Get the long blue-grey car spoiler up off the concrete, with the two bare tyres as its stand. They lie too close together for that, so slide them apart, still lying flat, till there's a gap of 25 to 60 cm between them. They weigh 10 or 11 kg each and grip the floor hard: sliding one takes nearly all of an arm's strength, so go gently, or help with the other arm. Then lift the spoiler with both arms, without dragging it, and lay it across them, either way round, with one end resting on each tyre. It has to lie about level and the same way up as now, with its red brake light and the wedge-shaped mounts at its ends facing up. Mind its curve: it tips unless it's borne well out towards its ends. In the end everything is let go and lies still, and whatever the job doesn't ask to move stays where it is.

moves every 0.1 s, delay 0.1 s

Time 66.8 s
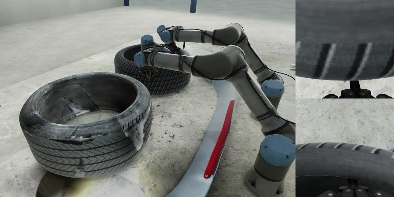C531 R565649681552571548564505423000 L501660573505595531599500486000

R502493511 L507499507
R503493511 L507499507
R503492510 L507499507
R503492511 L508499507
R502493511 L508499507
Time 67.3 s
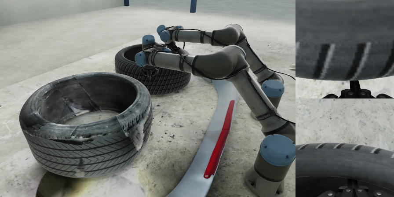C531 R565649684552571548564505423000 L503660575505595531599500486000

R502493511 L508499507
R502493510 L507499506
R502493510 L507499506
R502493510 L507499507
R502493511 L508499507
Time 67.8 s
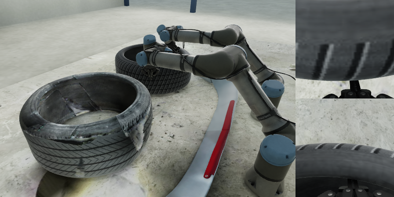C531 R565649686552571548564505423000 L505660576505595531599500486000

R503493510 L508499507
R502493510 L508499507
R503492511 L509497509
R503492512 L510497509
R503493510 L507497507
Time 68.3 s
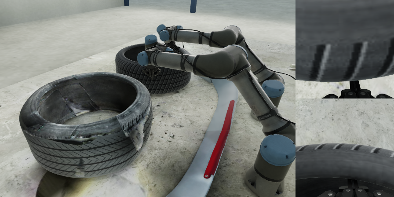C531 R565649688552571548564505423000 L507661577505595531599499486000

R502493510 L506497507
R502492511 L507497507
R502492511 L507497507
R502492510 L506498507
R502490511 L507498507
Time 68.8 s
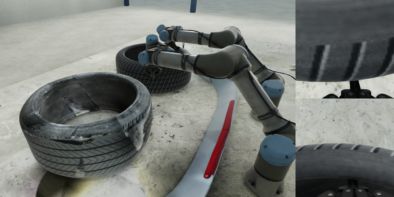C531 R565649691552571548564505423000 L509661578505595531599500486000

R502490511 L507498507
R502488513 L507496508
R503489512 L506496508
R502491513 L508493511
R500500500500500500500 L500500500500500500500
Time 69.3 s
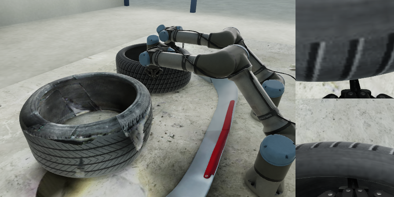C531 R565650691552571547564504423000 L510662579505595531599499486000

R500500500 L500500500
R501502494 L496495499
R500500498 L496497498
L497500497
L498499499
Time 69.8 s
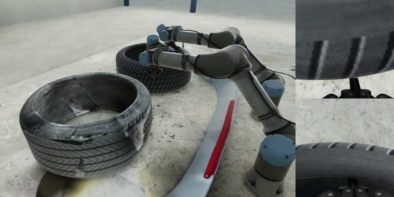C531 R565649691552571547564504423000 L510661579505595531599499485000

L498499499
L499499499
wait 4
R500501500500498501500 L499498501500497501500
R500501500501495501500 L499498501500494501500
R501500500501494500500 L500498502500492501500
R500497500502493500500 L502499503501492500500
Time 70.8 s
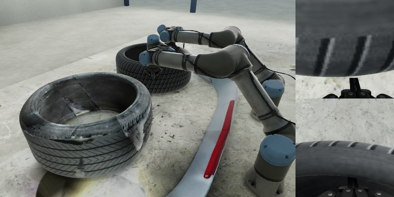C531 R565650691550571549567505426000 L509661578503595531600500490000

R500498501502494500500 L502499503501493500500
R500497500501496501500 L501499502501495500500
R501496501 L501499502
R501496501 L502500502
R502496501 L502500502
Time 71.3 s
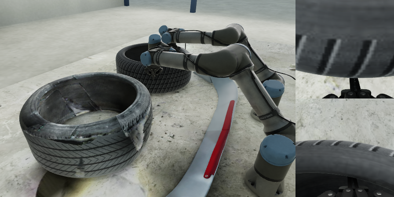C531 R565650691547570553571506430000 L509660579500595532600500498000

R502496501 L502499503
R502496501 L501499503
R501497501 L502501502
R501497501 L502503501
R501497501 L502503501
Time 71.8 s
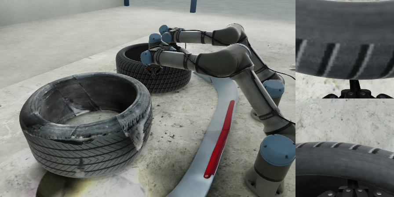C531 R565649692547571553571506430000 L509659580500595532600500498000

L501503501
L502502501
L502502501
L502503501
L502502501
R501497501 L502502502
R501496502 L502501503
R502494503 L503501504
R502493505 L503500504
R502492506 L504500505
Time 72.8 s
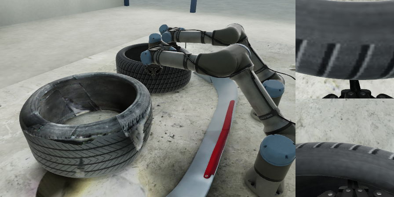C531 R565649692546571553571506430000 L509659580500595532600500499000

R502491506 L505499506
R502489508 L506499507
R502489508 L507499507
R500500500500500500500 L500500500500500500500
R500500500
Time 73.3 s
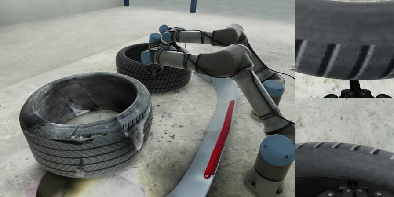C531 R565650692547571552571505430000 L510659580500595531600500499000

R499500495 L500500495
R499498495 L500499494
R498500496 L500499495
L499498499
hold
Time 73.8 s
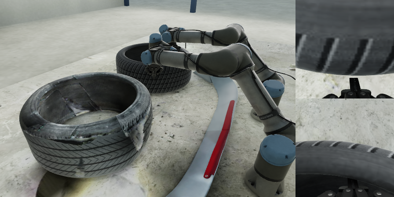C531 R565649691547571552571505430000 L510659579500595531600500499000

hold
L500501500
R499500500501501500500 L500502501500501500500
L500503502
L500503503501502500500
R501502500501501500500 L500505502
L500505502
L500506501500501499500
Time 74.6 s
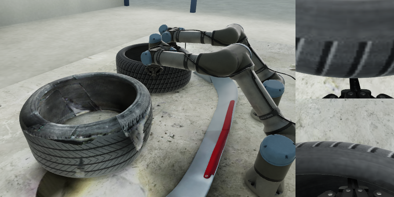C531 R565649691547571553570506429000 L510659579500595532600501497000

R500499500500501499500 L500505501
L500504501
R501498501 L500502501
R501499501 L500503501
R502497501 L500502501
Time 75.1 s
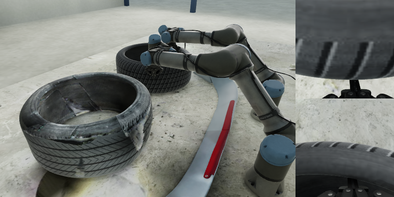C531 R565649691548570552570505428000 L510660580501595533600500496000

R502496502
R502496502 L501500501
R502495502 L501500502
R502496501 L501499502
R502495502 L501499502
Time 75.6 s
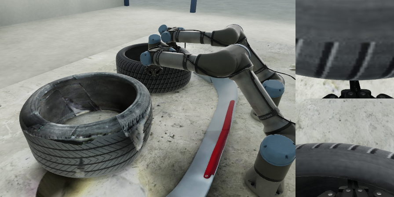C531 R565649692548570552570505428000 L510661580501595532600500496000

R503495502 L501499502
R503495502 L501499502
R500500500 L500500500
R500500500
R498502500 L500500499
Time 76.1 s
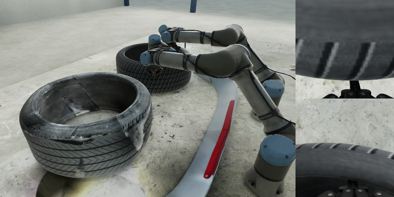C531 R565649692548570552570505428000 L510661580502595532600500496000

hold
hold
L500497500
L500497500
L500498500
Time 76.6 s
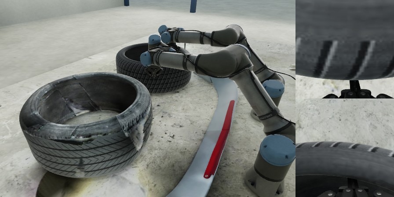C531 R565650692548570552569506428000 L510661580502595532600500496000

hold
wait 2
R497502501500498500500
R493503502501496501500
R491504504501494501500
R492501505502493502500
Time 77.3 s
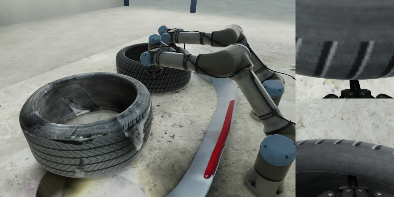C531 R564651692547570554571506430000 L510661580501595532600500496000

R493498506502493502500
R494497505503494502500
R495497505502495501500
R496497505502496501500
R496497505501496501500
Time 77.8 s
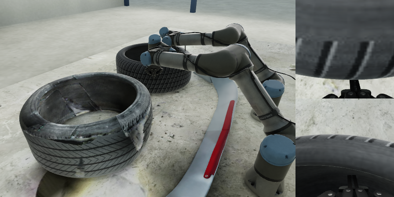C531 R560652695539569560578510438000 L510661580501595532600500496000

R497497505502496502500
R498496505501496502500
R499496504501497501500
R499496504501497501500
R499497503
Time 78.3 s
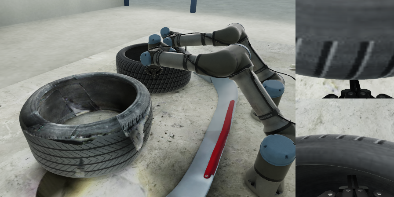C531 R559651697535569563581512442000 L510661580501595532600500496000

R501497503 L500500501
R502495503
R502496503501499501500
R501496502
R502497501
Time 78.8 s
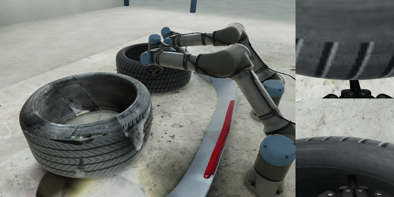C531 R558651698533568565582513444000 L510660580501595533600500496000

R503494502 L500501501
R502495501
R502495502 L500500501
R502495501 L500500502
R502495501
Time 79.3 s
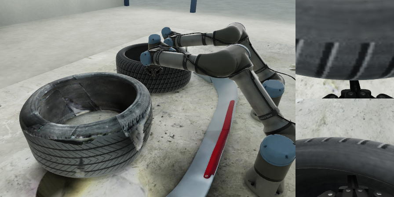C531 R559651698533568565582513445000 L510660580502595532600500496000

R502495501 L500500502
R502495501 L501500502
R502495501 L501500502
R502495501 L501499503
R503494501 L500499503
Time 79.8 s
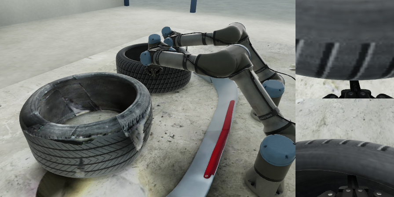C531 R559650698533568565582513445000 L510660580502595532600500496000

R502495501 L500499503
R501496501 L501499503
L501499503
L501499503
L500499503
L500499503
L501499503
L501499503
R501498501 L501499504
R502497502 L501499504
R502496503 L501499504
R502494503 L501499504
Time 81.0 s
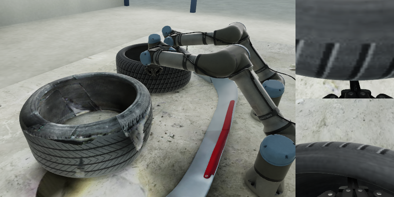C531 R560649699533569565582514445000 L510660580502595532600499497000

R503493504 L502499504
R503492505 L502498504
R503492505 L503498505
R503491506 L503498505
R503491507 L504498506
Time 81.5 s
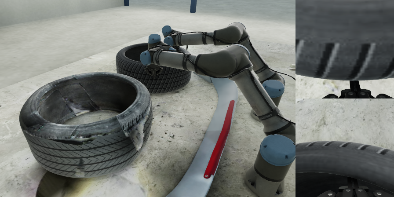C531 R560649699533569564582513445000 L510661580502595531600499497000

R503491508 L505496508
R503491509 L505496508
R503491508 L505498506
R503491509 L506498507
R503491510 L506498507
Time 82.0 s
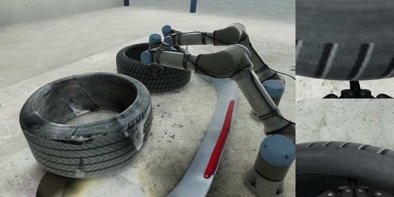C531 R560649700533569564582512445000 L511660581502595532600499497000

R503491510 L507498508
R503491510 L507499507
R503491510 L507499507
R503491510 L507499507
R503491510 L507499507
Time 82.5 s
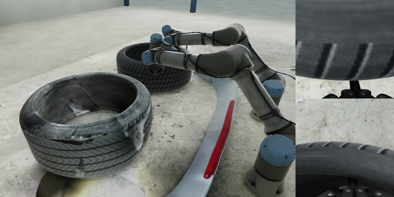C531 R559649702533569564582512445000 L512660582501595532600500497000

R503491510 L507499507
R503491510 L508499507
R503491510 L508499507
R503491510 L508499507
R503491510 L508499507
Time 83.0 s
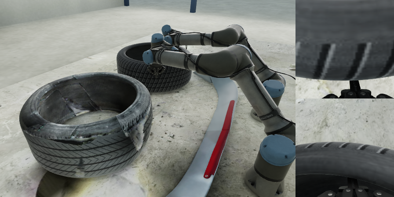C531 R559649704532569564582513445000 L514660584501595532600500497000

R504491510 L508499507
R504491510 L508499507
R504491510 L508499508
R504491510 L508499508
R503491510 L508499508
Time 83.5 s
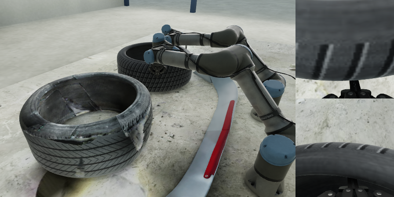C531 R559649707532569564582513445000 L516660585501595532600500497000

R503491510 L508499507
R503491510 L508499507
R503491509 L508499507
R503491509 L508499508
R503491510 L508499508
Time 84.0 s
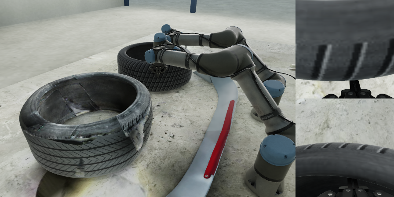C531 R559649709533569564582513445000 L518660587501595532600500497000

R503491510 L508499508
R503491510 L509499508
R504491509 L508499507
R503491509 L508499507
R503491509 L508499507
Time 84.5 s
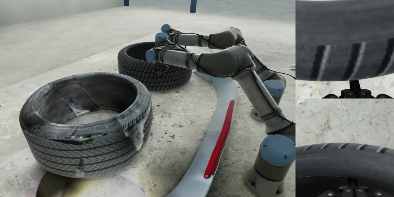C531 R559649711532569564582513445000 L520660588501595532600500497001

R503491510 L509499508
R503491510 L508500508
R503491510 L508500508
R503490509 L508500508
R503490509 L508500507
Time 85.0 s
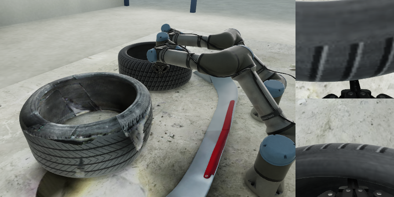C531 R559649714533569564582513445000 L522660590501595532600500497000

R503490509 L509500507
R503490510 L509500508
R504490510 L509500508
R503491510 L509500508
R504490509 L509500507
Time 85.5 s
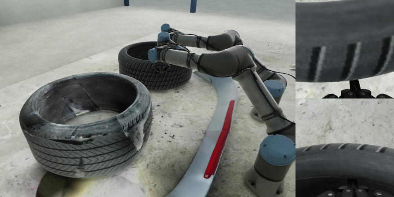C531 R558649716532569564582512445000 L524660591501595532600500497000

R503490509 L509500507
R503490509 L508500507
R503490510 L509500508
R503491507 L507500506
R503491507 L507500505
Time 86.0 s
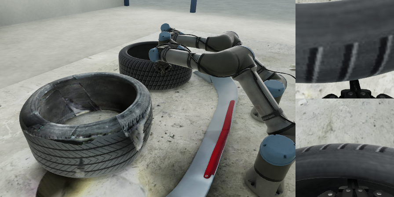C531 R558649718532569564582512445000 L526660593501595532600500497000

R503490506 L507499505
R503491507 L507499505
R503491506 L507499505
R503489507 L507499505
R502489506 L508499505
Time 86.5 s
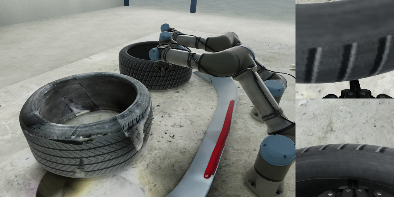C531 R558650719533569564582512445000 L526660593501595532600500497001

R502487506 L507499504
R501486506 L507499504
R500500500500500500500 L500500500500500500500
L500500500
R500501498
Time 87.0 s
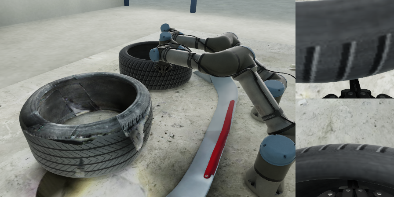C531 R558650719533570564582512444000 L527660593501595532600500497000

R500499498
hold
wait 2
R500498500 L500499501
R501497501
R502495502 L500499502
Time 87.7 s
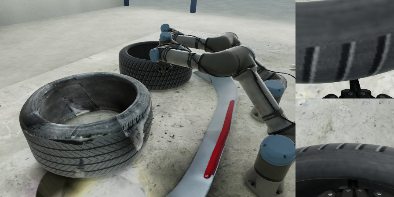C531 R559650719533570564582512445000 L527660593501595532600500497000

R502495502 L501500502
R503494503 L501500502
R503493504 L502499503
R504492505 L502499503
R504491506 L503499504
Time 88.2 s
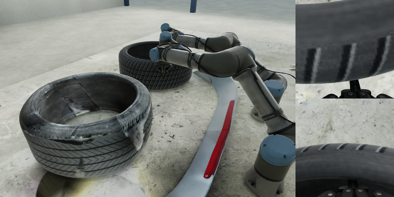C531 R558650719533570563583511445000 L527660593501595531600500497000

R504491507 L503499505
R504491508 L504499505
R504491508 L504499506
R504491509 L505499506
R504491509 L505499506
